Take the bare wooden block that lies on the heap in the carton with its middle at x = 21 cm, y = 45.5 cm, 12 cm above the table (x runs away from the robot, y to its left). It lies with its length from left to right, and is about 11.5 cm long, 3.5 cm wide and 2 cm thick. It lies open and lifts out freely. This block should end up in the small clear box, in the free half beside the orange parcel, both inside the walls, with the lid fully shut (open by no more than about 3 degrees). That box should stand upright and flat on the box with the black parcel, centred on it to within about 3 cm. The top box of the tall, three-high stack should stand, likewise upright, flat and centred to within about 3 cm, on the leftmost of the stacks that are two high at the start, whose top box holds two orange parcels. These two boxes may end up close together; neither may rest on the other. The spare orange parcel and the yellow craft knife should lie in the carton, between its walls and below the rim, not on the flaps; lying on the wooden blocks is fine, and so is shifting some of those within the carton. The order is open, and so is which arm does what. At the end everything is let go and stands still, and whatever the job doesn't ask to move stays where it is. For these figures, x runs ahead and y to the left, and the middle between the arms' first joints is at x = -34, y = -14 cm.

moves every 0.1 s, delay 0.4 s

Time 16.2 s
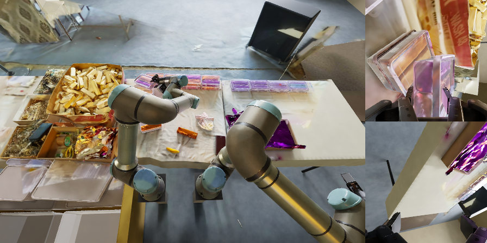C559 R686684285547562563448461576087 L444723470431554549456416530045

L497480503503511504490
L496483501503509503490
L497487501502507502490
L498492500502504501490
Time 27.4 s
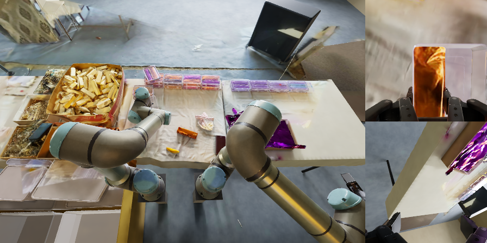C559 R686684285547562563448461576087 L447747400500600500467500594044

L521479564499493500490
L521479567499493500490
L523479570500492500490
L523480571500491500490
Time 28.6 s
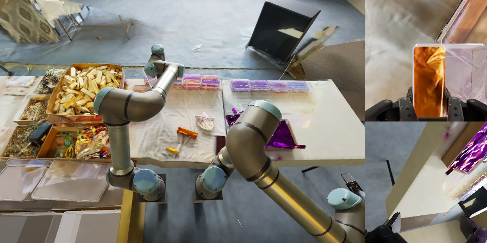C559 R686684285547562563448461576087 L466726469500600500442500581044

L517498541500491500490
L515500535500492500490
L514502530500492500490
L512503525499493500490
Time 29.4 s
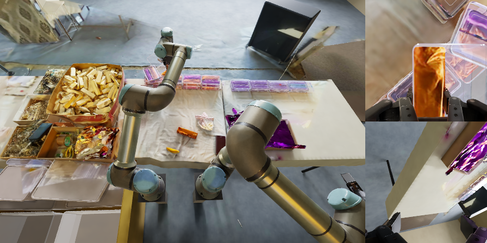C559 R686684285547562563448461576087 L478723500500600500426500567044

L504504506
L502502503
L501502501
hold
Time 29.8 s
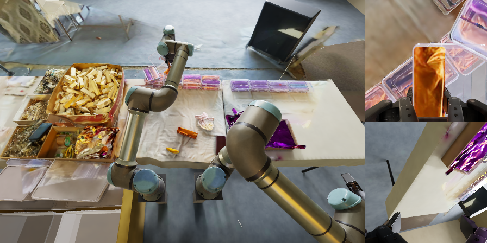C559 R686684285547562563448461576087 L480725506500600500421500562044

hold
hold
hold
L500500500500489500490
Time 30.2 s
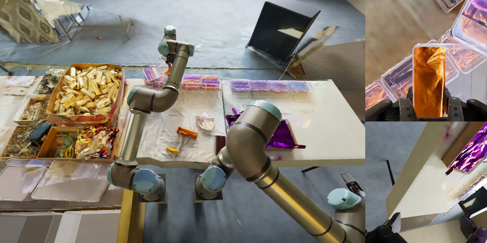C559 R686684285547562563448461576087 L481725506499600500421500561044

L500500500500479500490
L500500500500460500490
L500499500500450500490
L500498500500442500490
L500498500501443500490
L500498500501443500490
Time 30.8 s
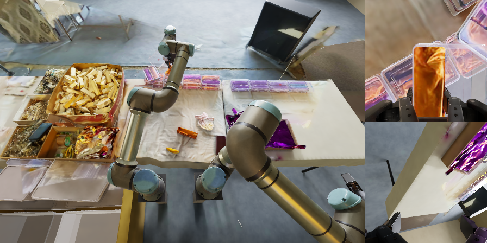C559 R686684285547562563448461576087 L481726506499600500405500532044

L500498500501443500490
L500498501500443500490
L500498500500442500490
L500499500500442500490
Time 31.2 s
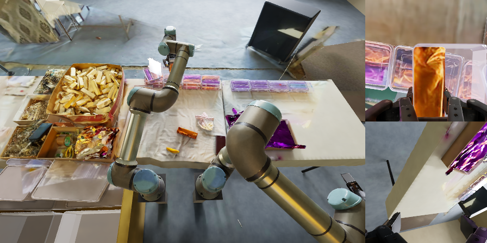C559 R686684285547562563448461576087 L481726506499600500405499469044

L499501499500442500490
L500498501501453500490
L500498500500463500490
L500503500500482500490
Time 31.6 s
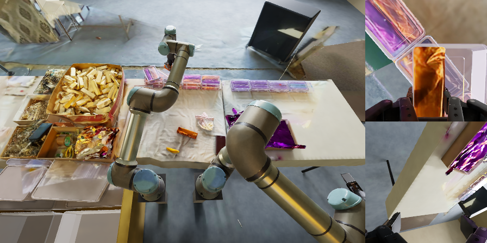C559 R686684285547562563448461576087 L481726506500600499450499414044

L500509500500492500490
L499516500
L500512500
L500512500
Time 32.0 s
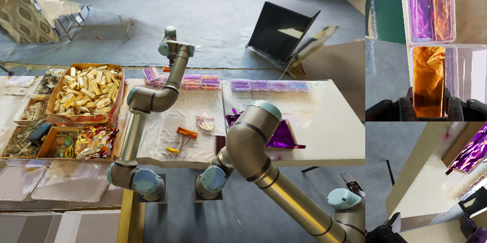C559 R686684285547562563448461576087 L481726506500600500498500400044

L500512500
L500512500
L500513500
L500512500
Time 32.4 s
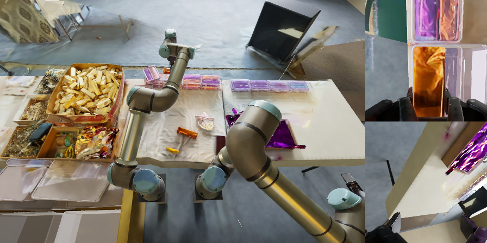C559 R686684285547562563448461576087 L481731506500600499498499400044

L500511500
L500509500
L500506500
L500503500
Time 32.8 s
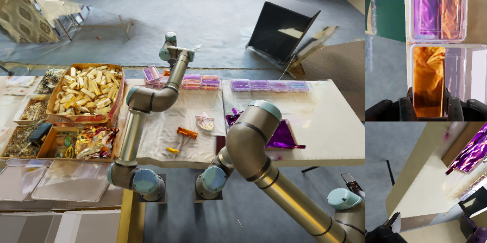C559 R686684285547562563448461576087 L481736507500600500498500400044

L500502500
L500501500500500500514
L500500500500500500514
L500500499500500500514
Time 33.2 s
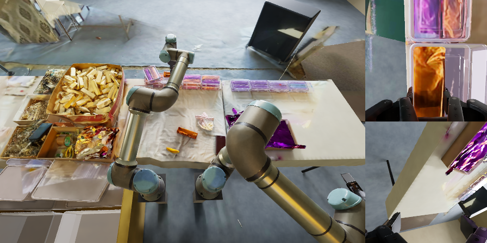C559 R686684285547562563448461576087 L481739507500600500498500400044

L500499500500500500508
L500494500
L500489500
L499487499
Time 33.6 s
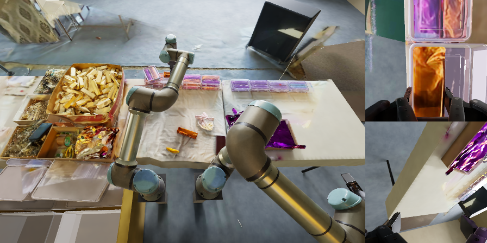C559 R686684285547562563448461576087 L481739507500600500498500400057

L499486500
L500484501
L500484501
L500488499
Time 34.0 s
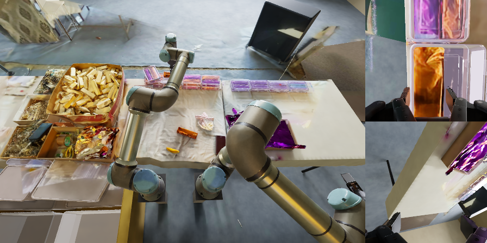C559 R686684285547562563448461576087 L481737506500600500498500400057

L499488500
L499493500
L500497500
L500502499
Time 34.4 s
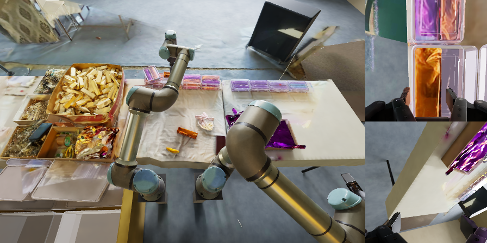C559 R686684285547562563448461576087 L481730506500600500498500400057

L499502500
hold
hold
hold
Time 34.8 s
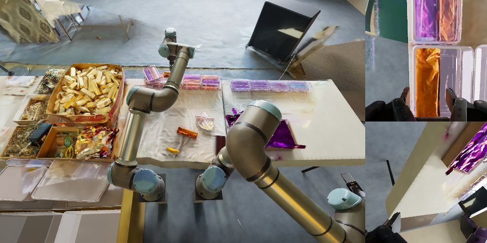C559 R686684285547562563448461576087 L481729506500600500498500400057

hold
L501501499
L505498496
L512494492500501500500
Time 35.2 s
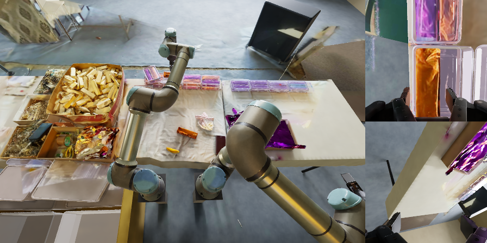C559 R686684285547562563448461576087 L481729506500600500498500400057

L520488487
L525486481500502500500
L530484475
L533481470500503500500
L536480463
L537480456501503499500
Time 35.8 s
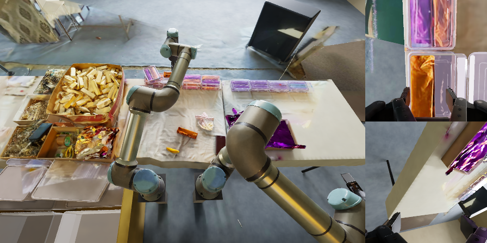C559 R686684285547562563448461576087 L486727502500600499497499400057

L537481449501503499500
L536482442501504499500
L534484436500503500500
L530487429500503500500
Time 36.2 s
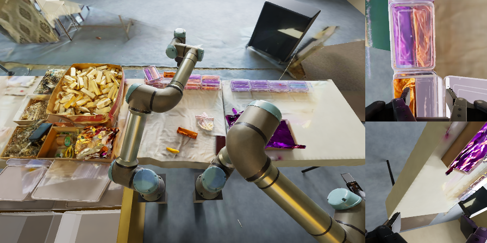C559 R686684285547562563448461576087 L499721490499600499494499400057

L526489424500503500500
L520493418501504500500
L514497415500504500500
L507502412500504500500
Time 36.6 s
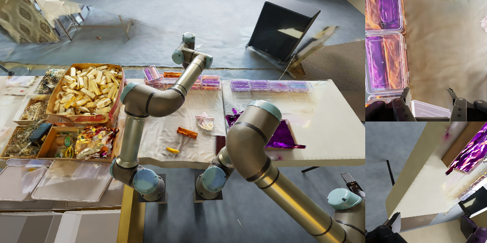C559 R686684285547562563448461576087 L512716468500600499489499401057

L500506411500504499500
L494511410501504499500
L488516411501504499500
L482521413500504500500
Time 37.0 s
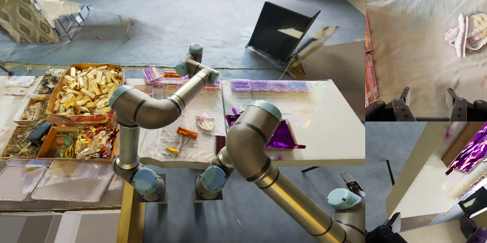C559 R686684285547562563448461576087 L518715438499600499484499401057

L476524417500503500500
L472528422500503500500
L469530427501503500500
L467533433500504500500
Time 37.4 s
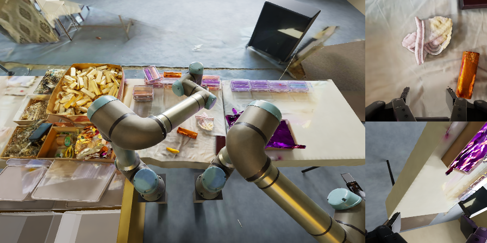C559 R686684285547562563448461576087 L516721405500600500479500402057

L465534439500503500500
L466534445500503499500
L467533452
L469532459500503499500
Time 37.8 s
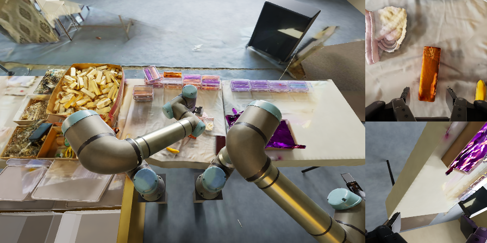C559 R686684285547562563448461576087 L506732377499600500475500403057

L472529466
L476525471
L481520478500501500500
L486516484
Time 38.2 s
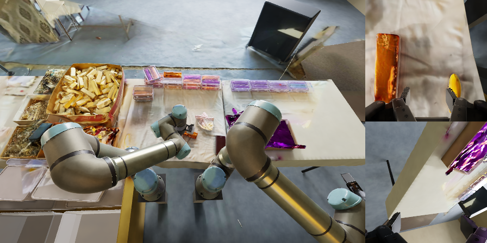C559 R686684285547562563448461576087 L492745357500600500472500404057

L492509491
L496504496
hold
hold
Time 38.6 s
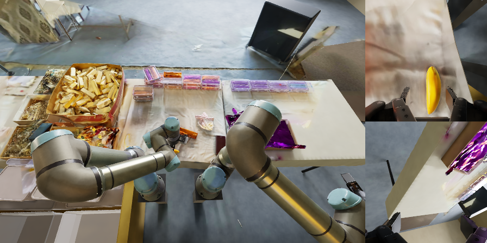C559 R686684285547562563448461576087 L486752349500600499470499405057

hold
hold
L502505500501500500492
L503511500501500500492
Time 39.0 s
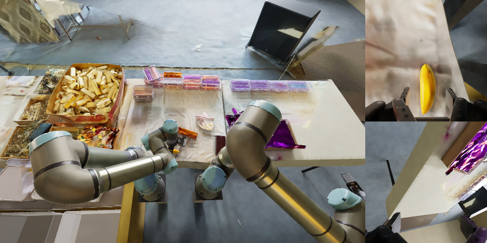C559 R686684285547562563448461576087 L485753348500600500470500405057

L502516499500500500490
L501515499
L500510499
L500509500
L500509500
L500508499500500500460
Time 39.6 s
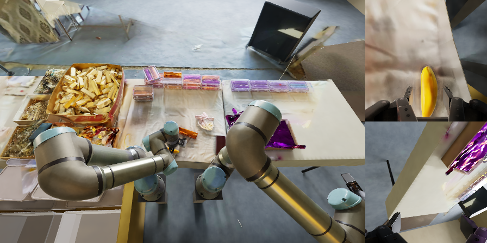C559 R686684285547562563448461576087 L486758348500600500470500405046

L500504499500500500460
L500501500500499500460
L500501500500499500471
L500501500500500500471
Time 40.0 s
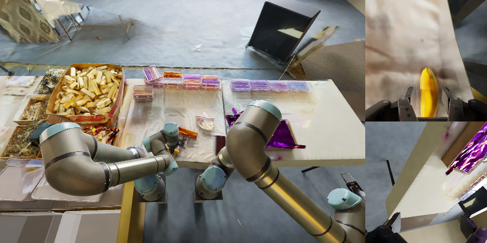C559 R686684285547562563448461576087 L486761348500600500470500405045

L500501500500500501471
L500496500
L499491499
L500487500
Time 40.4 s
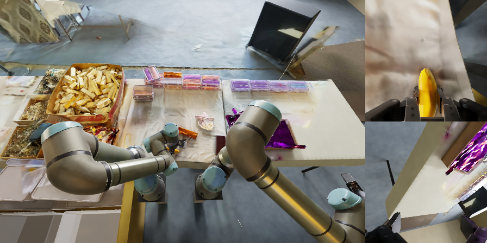C559 R686684285547562563448461576087 L486761348501600500471500404028

L501487500
L501487500
L500487500
L501486500
